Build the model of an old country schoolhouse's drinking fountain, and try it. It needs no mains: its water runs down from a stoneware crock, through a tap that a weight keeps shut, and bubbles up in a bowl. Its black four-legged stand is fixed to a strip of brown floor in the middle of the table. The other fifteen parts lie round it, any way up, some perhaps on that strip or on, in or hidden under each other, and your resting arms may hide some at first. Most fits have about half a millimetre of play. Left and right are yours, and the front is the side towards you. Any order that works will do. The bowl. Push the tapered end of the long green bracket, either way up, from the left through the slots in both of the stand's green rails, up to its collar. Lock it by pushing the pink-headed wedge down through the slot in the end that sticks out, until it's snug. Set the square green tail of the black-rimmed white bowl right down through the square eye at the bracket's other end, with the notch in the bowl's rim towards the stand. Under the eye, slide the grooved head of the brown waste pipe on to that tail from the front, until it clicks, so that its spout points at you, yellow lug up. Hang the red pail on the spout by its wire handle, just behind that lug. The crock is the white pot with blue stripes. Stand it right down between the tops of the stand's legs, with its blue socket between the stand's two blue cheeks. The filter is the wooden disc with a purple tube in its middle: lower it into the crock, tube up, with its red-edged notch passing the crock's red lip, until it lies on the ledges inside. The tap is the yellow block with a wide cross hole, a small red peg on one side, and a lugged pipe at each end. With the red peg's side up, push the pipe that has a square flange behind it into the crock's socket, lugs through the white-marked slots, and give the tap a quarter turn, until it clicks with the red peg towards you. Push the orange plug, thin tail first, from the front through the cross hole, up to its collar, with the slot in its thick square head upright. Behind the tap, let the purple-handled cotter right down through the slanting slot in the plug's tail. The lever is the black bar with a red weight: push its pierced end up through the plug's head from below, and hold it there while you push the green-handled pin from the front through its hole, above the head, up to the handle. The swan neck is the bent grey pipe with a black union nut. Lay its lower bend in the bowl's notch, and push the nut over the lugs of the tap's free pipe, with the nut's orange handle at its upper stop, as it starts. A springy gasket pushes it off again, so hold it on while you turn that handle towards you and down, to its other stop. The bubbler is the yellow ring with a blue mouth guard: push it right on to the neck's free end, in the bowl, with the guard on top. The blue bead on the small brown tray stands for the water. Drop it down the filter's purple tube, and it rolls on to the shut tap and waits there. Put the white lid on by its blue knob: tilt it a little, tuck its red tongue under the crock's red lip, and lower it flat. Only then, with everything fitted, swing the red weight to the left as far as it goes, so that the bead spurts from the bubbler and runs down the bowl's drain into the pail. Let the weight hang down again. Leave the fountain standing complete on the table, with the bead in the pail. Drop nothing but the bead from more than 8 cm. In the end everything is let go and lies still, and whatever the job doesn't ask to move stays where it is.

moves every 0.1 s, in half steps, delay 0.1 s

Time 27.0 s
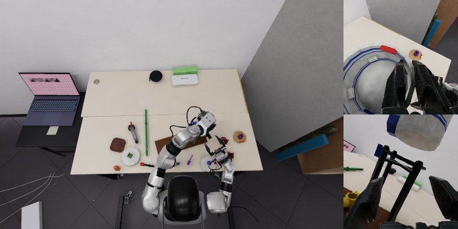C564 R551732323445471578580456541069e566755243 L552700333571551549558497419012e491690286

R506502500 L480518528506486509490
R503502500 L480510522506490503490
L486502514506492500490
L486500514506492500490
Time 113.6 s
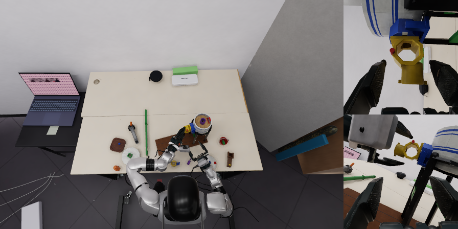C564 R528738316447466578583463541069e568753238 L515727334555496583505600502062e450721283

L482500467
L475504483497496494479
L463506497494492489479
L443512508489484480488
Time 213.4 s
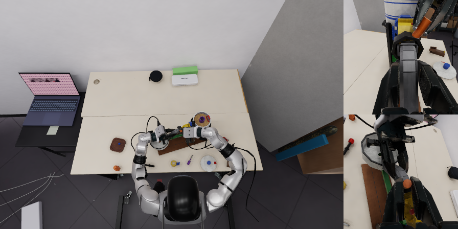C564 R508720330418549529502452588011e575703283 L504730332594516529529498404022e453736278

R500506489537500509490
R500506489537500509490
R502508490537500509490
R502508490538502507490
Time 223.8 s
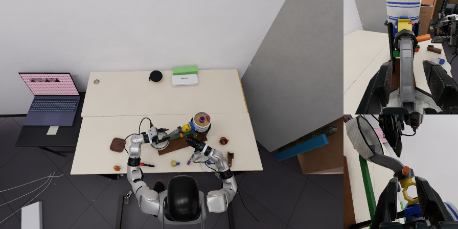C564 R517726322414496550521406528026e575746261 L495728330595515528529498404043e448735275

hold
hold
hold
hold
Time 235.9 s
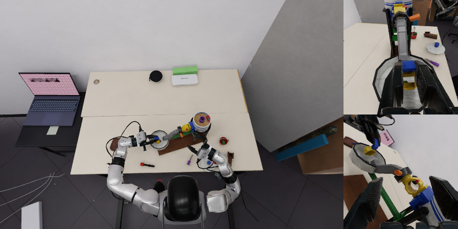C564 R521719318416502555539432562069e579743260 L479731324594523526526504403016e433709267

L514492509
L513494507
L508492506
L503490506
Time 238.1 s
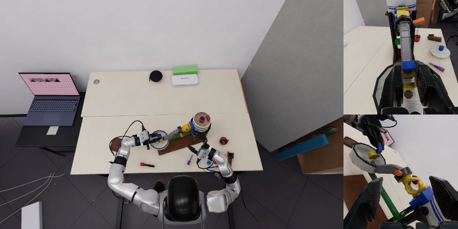C564 R521719318416502555539432562069e579743260 L483730326593521529528507404016e434710268

L510512502
L508510500
L507510499
L507508499
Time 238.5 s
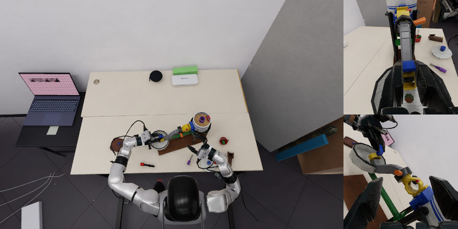C564 R521719318416502555539432562069e579743260 L485731327593521530529507404016e434710269

L507510499
L504510499
L506508497
L506508497
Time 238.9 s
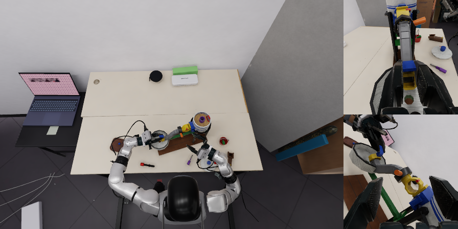C564 R521719318416502555539432562069e579743260 L485731327593521529529507404016e434710269

L506508500
L504508501
L506510500
L504512499
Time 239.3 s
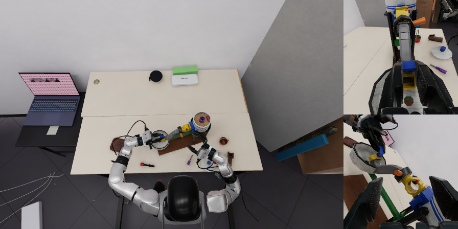C564 R521719318416502555539432562069e579743260 L486731327594521529528507404016e434710269

L504512499500500500490
L506512500
L506510500
L504508499
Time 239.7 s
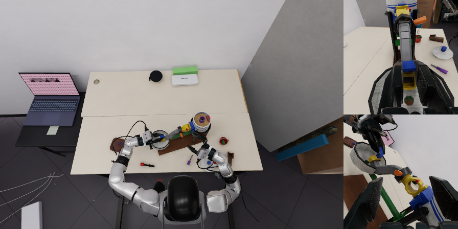C564 R521719318416502555539432562069e579743260 L486732327593520530529507405016e434711269

L504508499
L504508499
L504508499
L504506499
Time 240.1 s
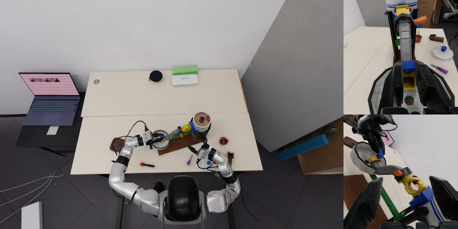C564 R521719318416502555539432562069e579743260 L486732327593520530529507405016e434711269

L503504500
L501504499
L501504499
L501504499
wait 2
L496498499
L492496497
L492496497
L493496499
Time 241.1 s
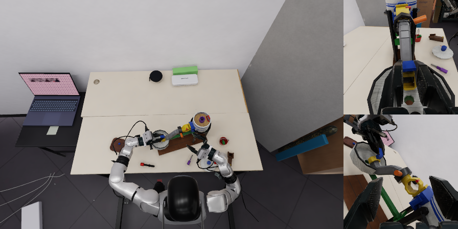C564 R521719318416502555539432562069e579743260 L486733326593521529528507404016e434711269

L492496500
L492496500
L492494500
L493494501
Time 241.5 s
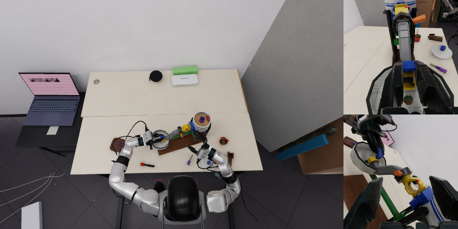C564 R521719318416502555539432562069e579743260 L486733326593521529528507404016e434711269

L494496503
L496496501
L497496503
L499496501
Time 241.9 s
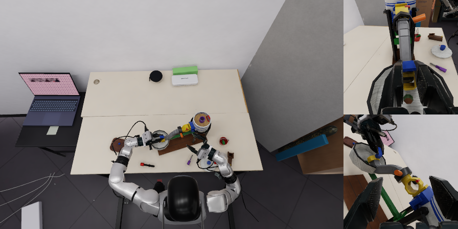C564 R521719318416502555539432562069e579743260 L485732326593521529528507404016e434711269

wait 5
L501502499500500503490
hold
L501502499
L504502499
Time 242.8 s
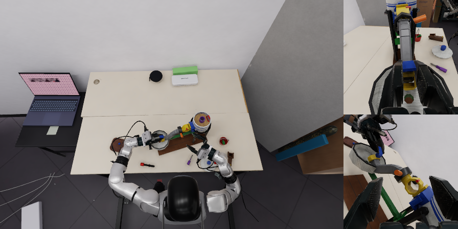C564 R521719318416502555539432562069e579743260 L485732326593521529529507404016e434711269

L504502501
L504504501
L503506500
L504506499499500499490
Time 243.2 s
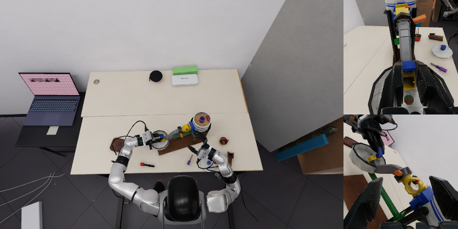C564 R521719318416502555539432562069e579743260 L486732327593522529528507404016e434711269

L506506500
L506506500
L504504501500500497490
L503504500
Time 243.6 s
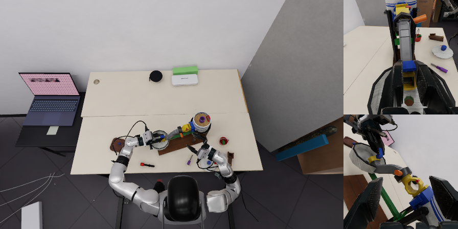C564 R521719318416502555539432562069e579743260 L486732327593521529528507404016e434711269

hold
hold
hold
L506504503
L511506503
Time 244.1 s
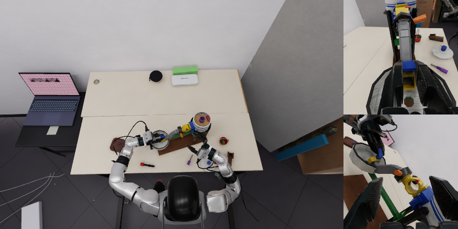C564 R521719318416502555539432562069e579743260 L487733327593520529528507404016e435711269

L513506504
L508504503
L504504501
hold
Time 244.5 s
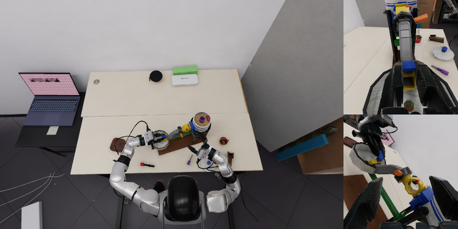C564 R521719318416502555539432562069e579743260 L488733327593520530529507404016e435712270

hold
L500500500500500500514
L500498500
L500498500500500500519
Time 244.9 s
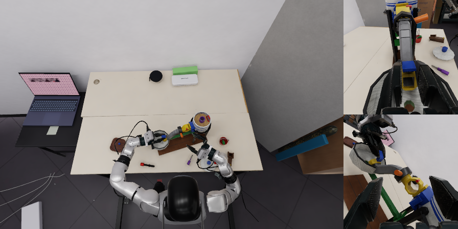C564 R521719318416502555539432562069e579743260 L488733327593520530529507404027e435712270

L500498500500500500510
L497498500500500500505
hold
L487496496
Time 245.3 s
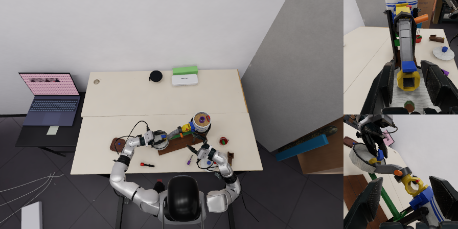C564 R521719318416502555539432562069e579743260 L488733327593520530529507404037e435712270

L479494493
L472492491
L472492491
L472490494
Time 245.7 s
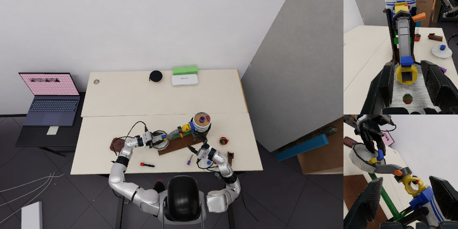C564 R521719318416502555539432562069e579743260 L484733326593521529528506404037e434711269

L477490497
L484492498
L484494498
L483494497
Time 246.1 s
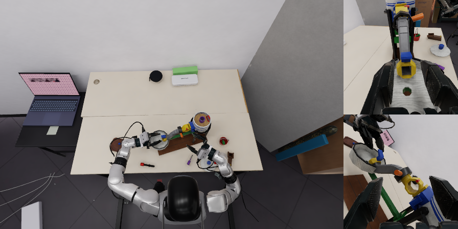C564 R521719318416502555539432562069e579743260 L482732325594521529528506404037e433711267

L480492497
L483492497
L487494498
L492496500
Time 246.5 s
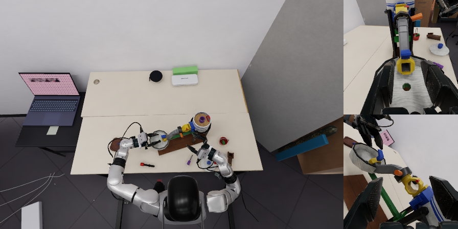C564 R521719318416502555539432562069e579743260 L480732324594520529528506404037e433710266

L494496503
L494496503
L496496501
L497496500
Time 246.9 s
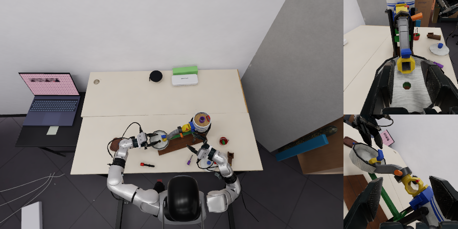C564 R521719318416502555539432562069e579743260 L479732324594520529528506404037e433710266

hold
hold
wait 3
Le499530493
Le499558490
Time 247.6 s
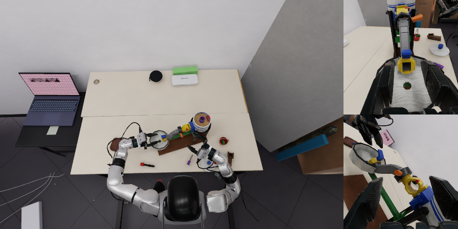C564 R521719318416502555539432562069e579743260 L479731324594518530529505405037e433713266

L500494503e506576492
L499480507507498501500e517576500
L496490504e527580505
L490508501497496503500e527568505
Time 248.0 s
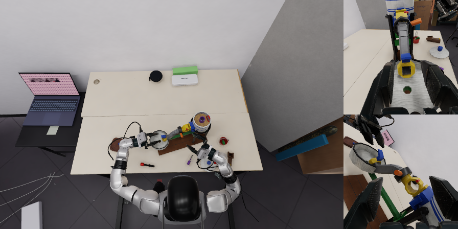C564 R521719318416502555539432562069e579743260 L481728325595517528527509404037e434722265

L484520501493492504500
L482524501490492501500
L490520498492494500500
L494512500494496497500
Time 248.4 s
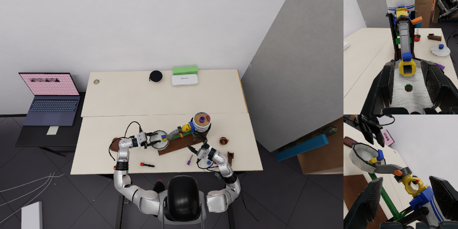C564 R521719318416502555539432562069e579743260 L479730325594519529528508404037e436727266

L496506501
hold
hold
hold
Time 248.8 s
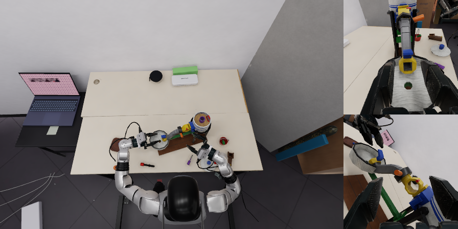C564 R521719318416502555539432562069e579743260 L478731325593519531530507405037e437729266

hold
hold
hold
L494502491494496503520
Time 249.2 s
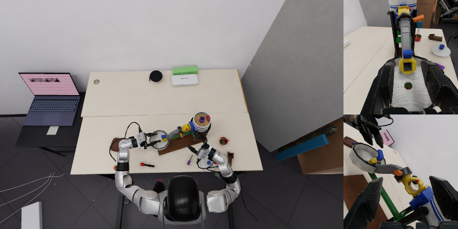C564 R521719318416502555539432562069e579743260 L479731325593519531530506405037e436729265

L489502483489492506520
L476502473480482508511
L468500467477476511500
L457504464476470515500
